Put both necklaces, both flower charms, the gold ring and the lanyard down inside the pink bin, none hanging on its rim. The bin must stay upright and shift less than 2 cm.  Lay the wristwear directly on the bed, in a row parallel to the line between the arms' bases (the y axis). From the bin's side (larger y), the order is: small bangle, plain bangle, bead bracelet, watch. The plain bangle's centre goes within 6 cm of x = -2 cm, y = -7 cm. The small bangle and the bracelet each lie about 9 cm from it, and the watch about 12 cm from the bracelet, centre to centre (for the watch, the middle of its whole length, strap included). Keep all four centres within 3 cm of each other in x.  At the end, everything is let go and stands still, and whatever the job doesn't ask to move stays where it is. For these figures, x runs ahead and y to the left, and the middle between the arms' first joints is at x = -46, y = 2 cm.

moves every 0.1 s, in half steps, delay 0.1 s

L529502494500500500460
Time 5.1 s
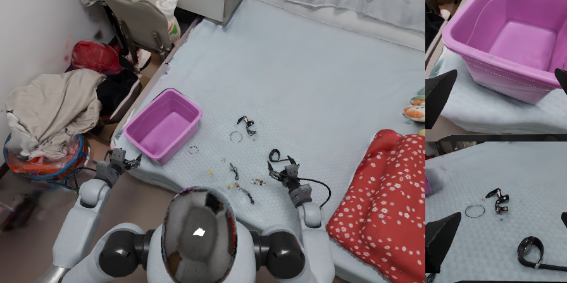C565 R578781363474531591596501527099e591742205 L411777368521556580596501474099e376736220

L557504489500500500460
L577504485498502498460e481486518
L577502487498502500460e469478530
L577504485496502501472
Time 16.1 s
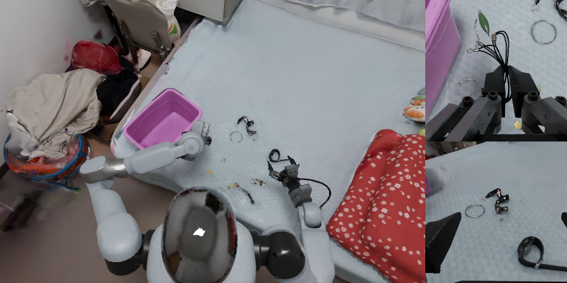C565 R578781363474531591596501527099e591742205 L494785393520582553595495471009e396732322

L449470540
L445472545
L446476547e465440500
L443482545e465434500
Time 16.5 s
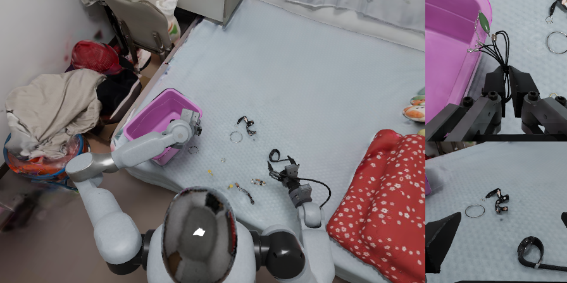C565 R578781363474531591596501527099e591742205 L483779401521583552595495469009e388723321

L436492549503500504492
L440504546
L443518541e480468494
L443524543500500502492e483462495
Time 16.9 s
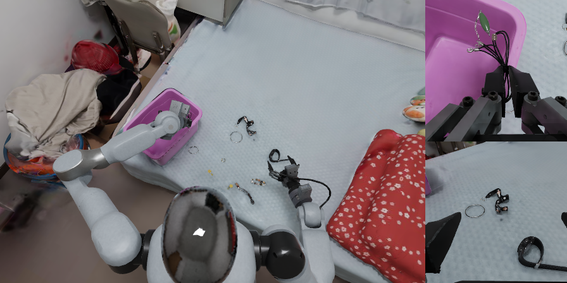C565 R578781363474531591596501527099e591742205 L472779410521583552595496468009e383715320

L444534539
L449542534
L457554529
L460560526498500500492e499482506
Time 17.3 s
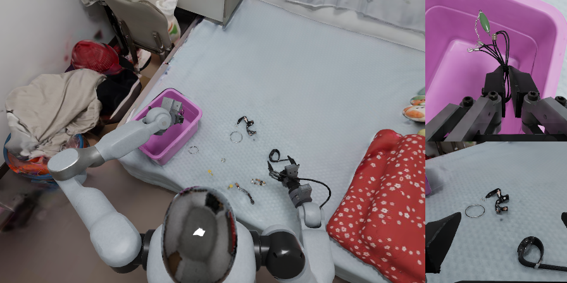C565 R578781363474531591596501527099e591742205 L462785417521582553595497468009e381711319

L463564521e502478510
L462558526
L472560522
L475564517
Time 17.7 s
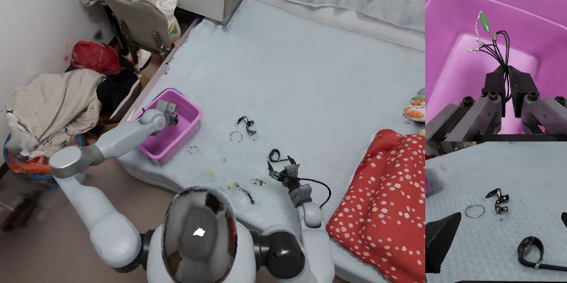C565 R578781363474531591596501527099e591742205 L455798422521583552595497468009e381710320

L476568515e515504513
L478568514500502502492e517504515
L478566514
L478566514
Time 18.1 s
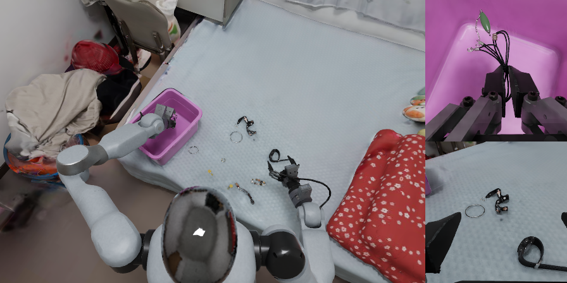C565 R578781363474531591596501527099e591742205 L451811425521583552594497467009e384713322

L483568507
L485556507
L489544508
L495524505
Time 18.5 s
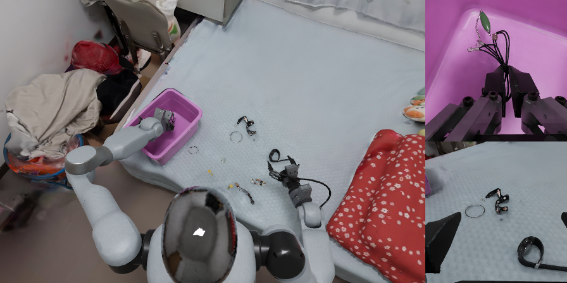C565 R578781363474531591596501527099e591742205 L447823427521583552594498467009e387717323

L498520502
L503520504
L502526500
L500522500
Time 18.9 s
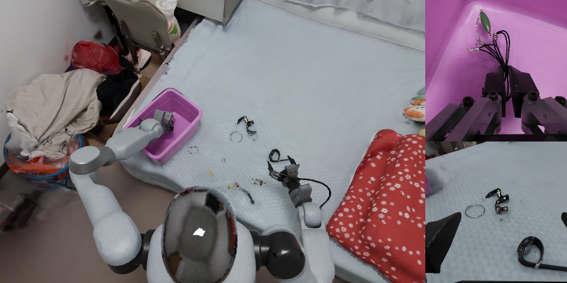C565 R578781363474531591596501527099e591742205 L446828428520583552594498467009e389719324

L500516500
L502516500
L504516499
L504516499
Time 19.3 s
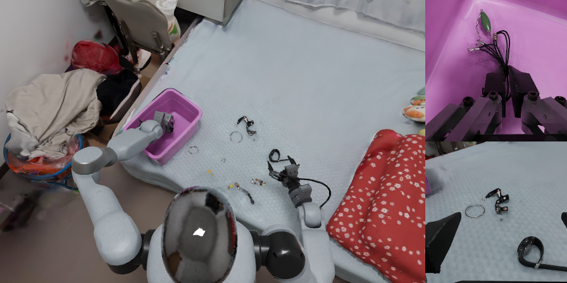C565 R578781363474531591596501527099e591742205 L445831428520583552594498467009e391721324

L502510500
L504506499
L506502499
L506502499
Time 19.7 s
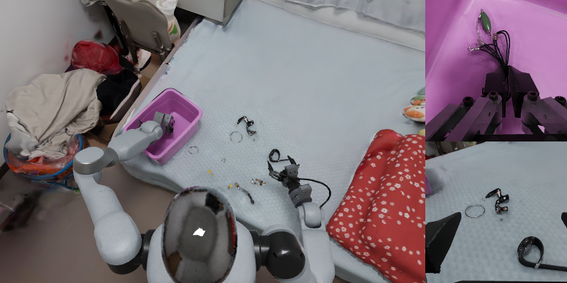C565 R578781363474531591596501527099e591742205 L445833428520583552594498467009e391722325

L506502499
L506502499
L506500499
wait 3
L502500500500500500528
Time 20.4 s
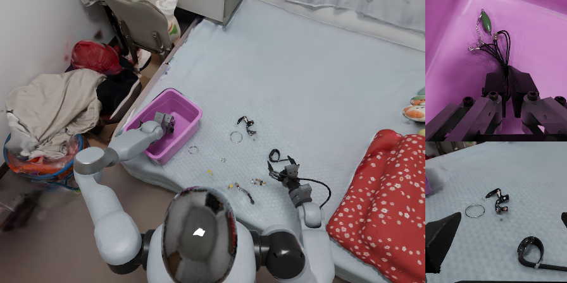C565 R578781363474531591596501527099e591742205 L446833428520583552594498467009e392722325

L500500500500500500528
L500500500500500500523
L500500500500500500507
hold
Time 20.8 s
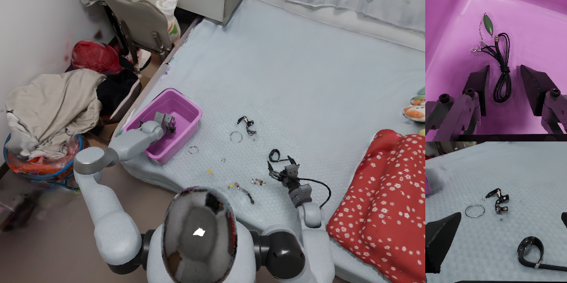C565 R578781363474531591596501527099e591742205 L446833428520583552594498467035e391722325

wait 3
L502480500
L502460498
L506428499
L511408496498500500500
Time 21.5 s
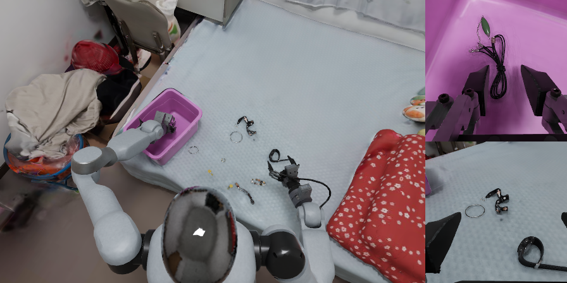C565 R578781363474531591596501527099e591742205 L446828427520583552594498467035e390719324

L531390490496504501500
L538380487496506501500
L543380480494506501500
L542384476493506503500
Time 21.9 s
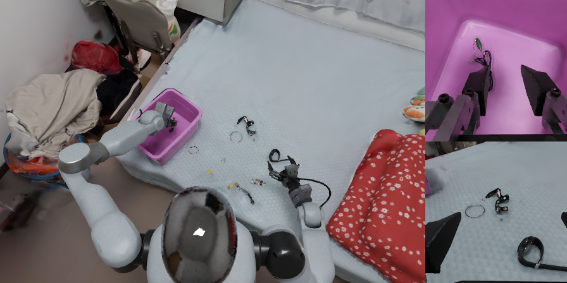C565 R578781363474531591596501527099e591742205 L451808424520586548594498465035e385709324

L551388470493508503500
L555392467493508503500e508412519
L565412455493508503500e521396526
L572426450493510507500
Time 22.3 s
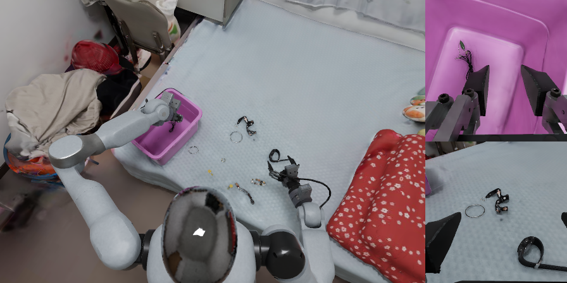C565 R578781363474531591596501527099e591742205 L462786417520589541592497462035e385697326

L569462446493508505500
L560484454495506505500
L553506457493506505500e539460523
L557510459494506503500e546454526
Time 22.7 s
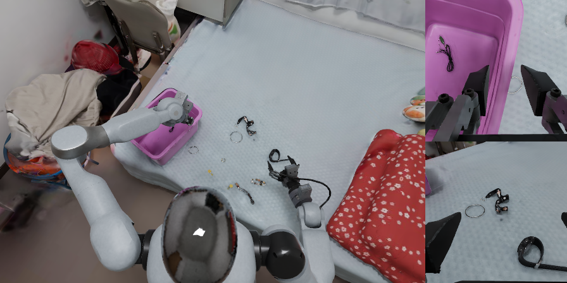C565 R578781363474531591596501527099e591742205 L475780406518592535590498457035e391687331

L548518462495504505500
L544528461495504505500
L546536463494504503500
L545544461493504503500e551484523
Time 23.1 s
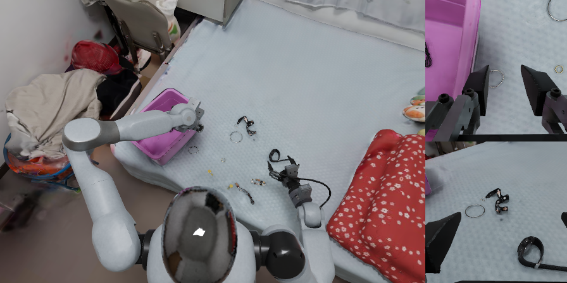C565 R578781363474531591596501527099e591742205 L486784399516594531589499455035e400682336

L544546465494504503500e557480524
L538542474497504505500
L536544475496502503500
L537550471494502503500
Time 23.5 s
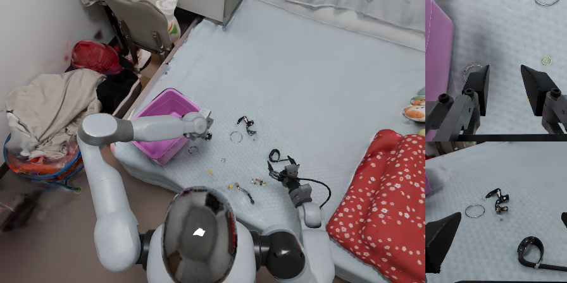C565 R578781363474531591596501527099e591742205 L495793391515595527588499452035e410682340

L535552471494502503500e548518517
L536552475496502503500e548520515
L536552475
L534554475496502503500
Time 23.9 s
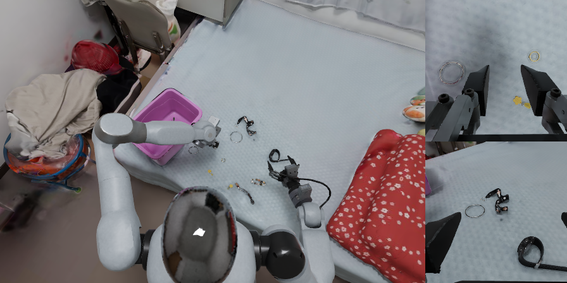C565 R578781363474531591596501527099e591742205 L504804385514596524587499450035e419687344

L534556475
L531554482
L516534489e510540500
L513528491e506542499
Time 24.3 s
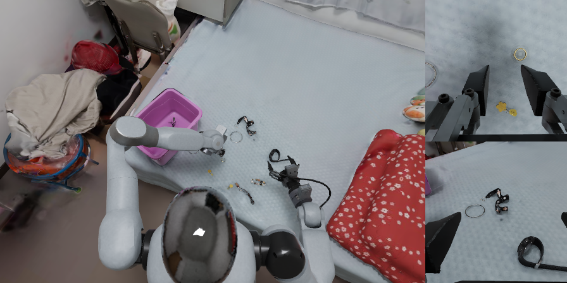C565 R578781363474531591596501527099e591742205 L510815380513597522586500449035e427694345

L519528492
L520532488
L515524493
L506520499e501530496
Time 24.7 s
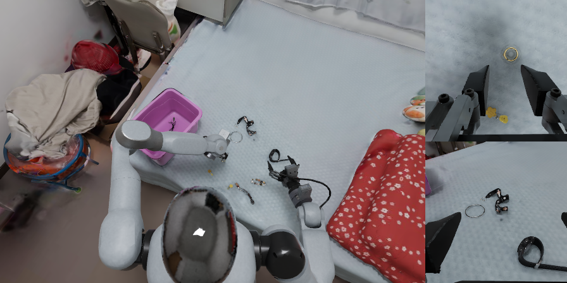C565 R578781363474531591596501527099e591742205 L514820378514597522586499449035e429701345

L506518501e499532496
L506516497
L502512502
L506512501
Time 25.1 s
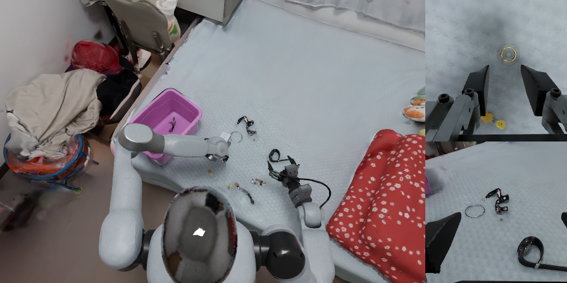C565 R578781363474531591596501527099e591742205 L515824377513597522586500449035e430706345

L506514499
L506514499e499524496
L502508500e495520495
hold
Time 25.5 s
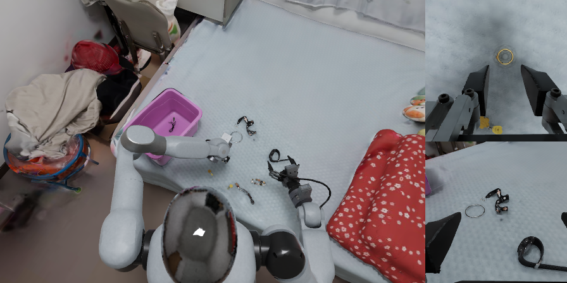C565 R578781363474531591596501527099e591742205 L517826376513597522586500449035e431709344

L495498505
L497498505
L497498505
L496500503
L498500502
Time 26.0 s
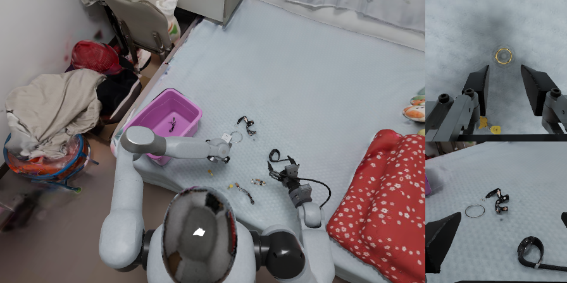C565 R578781363474531591596501527099e591742205 L517826377513597522586500449035e431710344

hold
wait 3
L503516504
L505528505
L507532503
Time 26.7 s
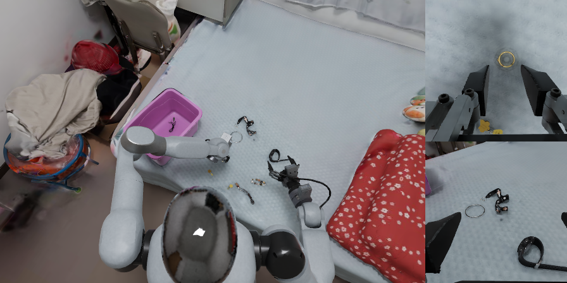C565 R578781363474531591596501527099e591742205 L517828378513597522586500450035e431711344

L506528501
L505522503e503528493
L504518501e500528492
L504516499
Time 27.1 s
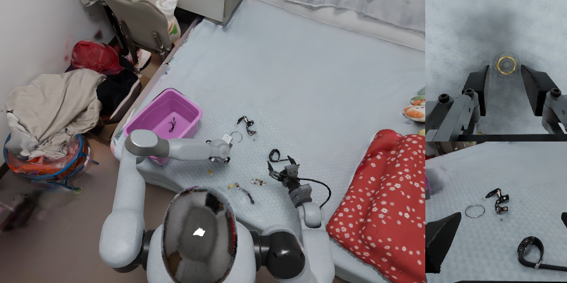C565 R578781363474531591596501527099e591742205 L518833379513597522586500449035e433715343

L501516504
L504516501
L506514497
L503508495
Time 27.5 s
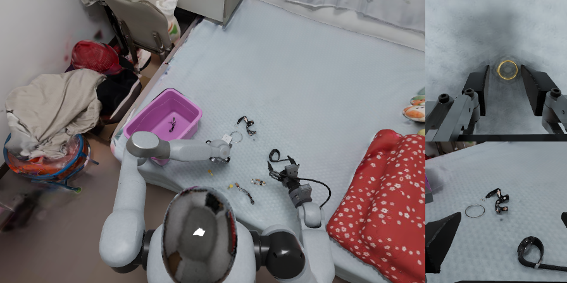C565 R578781363474531591596501527099e591742205 L518835380513597522587500450035e434717342

L501504496
L501504496
L501504496
L501504496
L501504496
L501504496
L501504496
L501504496500500500465
L501504496500500500465
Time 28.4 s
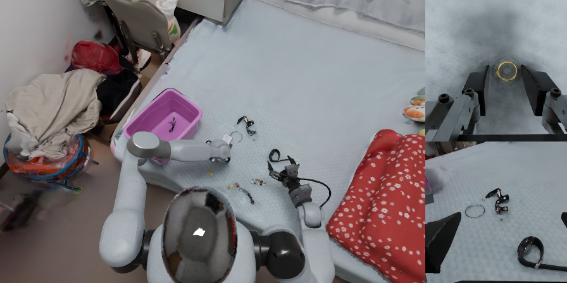C565 R578781363474531591596501527099e591742205 L518836380513597523586500450030e434718342

L501504494500500500475
L501502494500500500480
L501502494498500500480
L501502494498500500480
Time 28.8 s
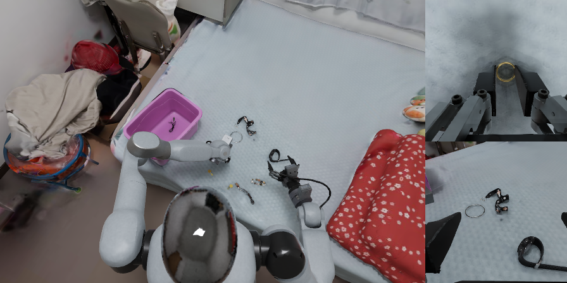C565 R578781363474531591596501527099e591742205 L518836380513596523587500450021e434718342

L501502496
L501502496
L501502496
L501502496
L501502496
L501502496
L501502496
L501502496
L495484497
L489466498
L472434513
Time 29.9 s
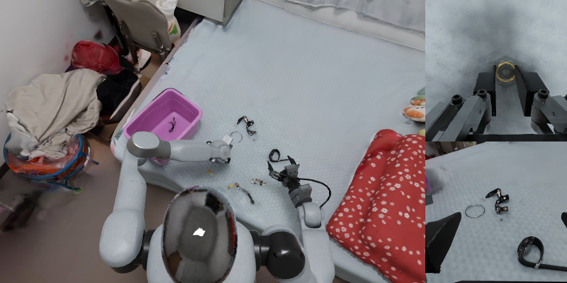C565 R578781363474531591596501527099e591742205 L518835378513597521586500450021e433716342

L460412526504502499490
L449400530504504499490
L442398525502504500490
L437396530502506500490
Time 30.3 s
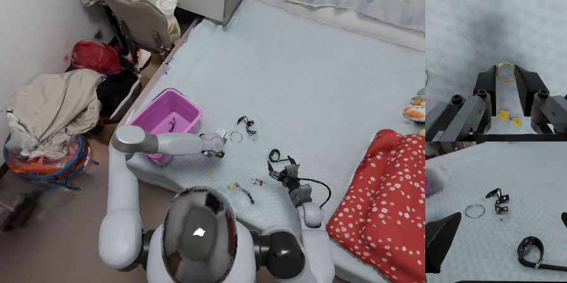C565 R578781363474531591596501527099e591742205 L508819381513597521586500448021e422706343

L435398531502506500490
L431400531502506498490
L431402531502506498490e441412477
L426406537502506500490e465374476
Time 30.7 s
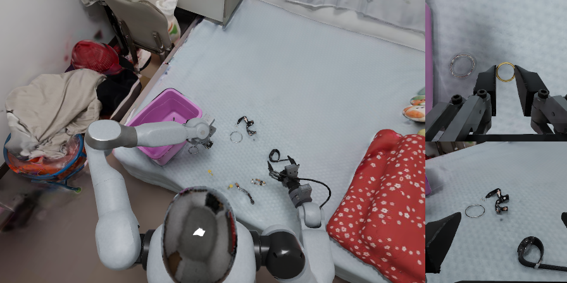C565 R578781363474531591596501527099e591742205 L494800386514597519583499444021e408691340

L420408540502508502490
L405416545503506504490
L401424547503506504490e504368458
L413444545502506502490e505406464
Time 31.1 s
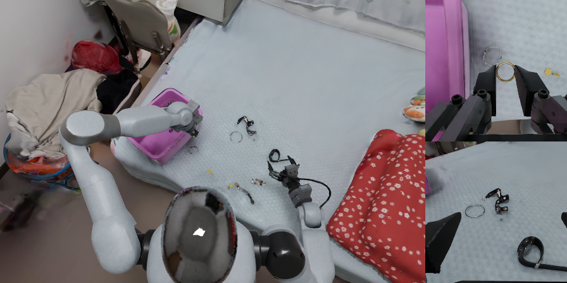C565 R578781363474531591596501527099e591742205 L478784392516597517579498439021e404667334

L425462545505504503490
L431488535
L431500535502502500490e492486489
L437516530e503490495
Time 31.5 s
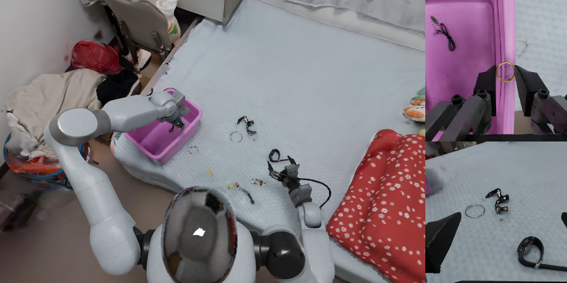C565 R578781363474531591596501527099e591742205 L463780398515597517577499436021e403657330

L439526532502502502490
L452540523502504502490
L455550519502504500490
L459554512e517514515
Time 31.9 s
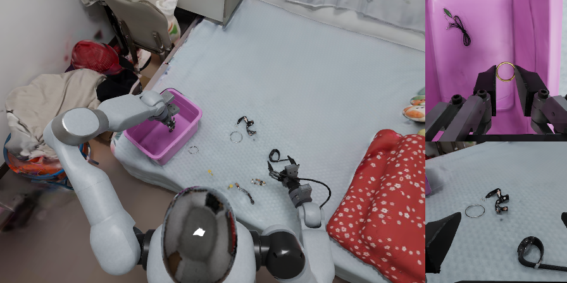C565 R578781363474531591596501527099e591742205 L452787403515597517575499434021e403659331

L462556513502500500490e526512518
L465558511503504504490
L467560508
L472560505500502500490
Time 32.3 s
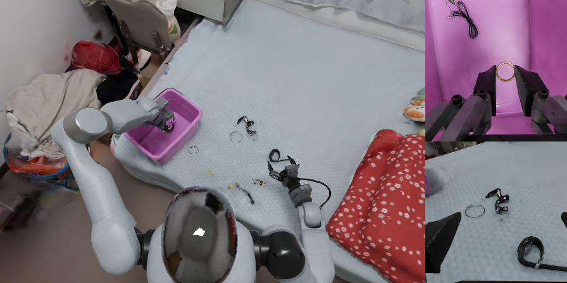C565 R578781363474531591596501527099e591742205 L444800404515597516574500432021e405664334

L475560507
L475562509
L477562506e509542515
L479560506e509542513
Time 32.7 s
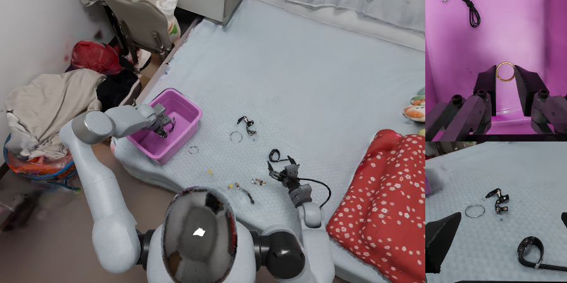C565 R578781363474531591596501527099e591742205 L439814403516597516573499432021e405673337

L483552505
L489536506
L493528507
L498524509
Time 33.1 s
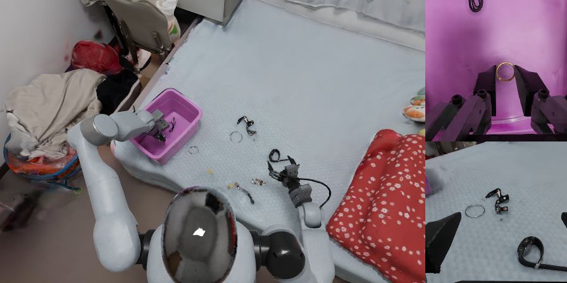C565 R578781363474531591596501527099e591742205 L436825403516598516573499432021e406681339

L497524507
L498518509
L500512508
L500508508
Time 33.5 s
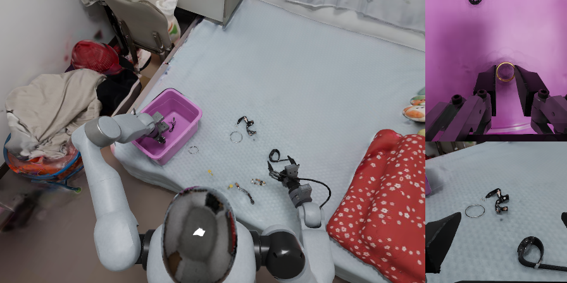C565 R578781363474531591596501527099e591742205 L435830403516598516573499432021e407685339

L500508508
L500510508
L501510506
L501504506
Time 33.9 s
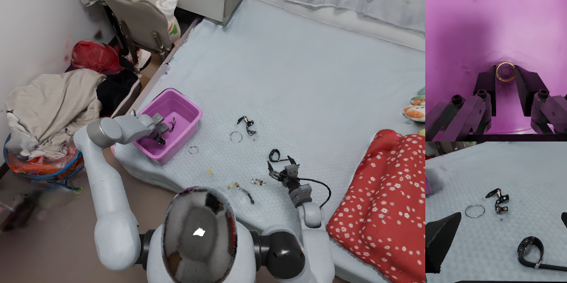C565 R578781363474531591596501527099e591742205 L435833403515598516573499432021e408687340

L501498508
L502494510
L503496507
L503496507
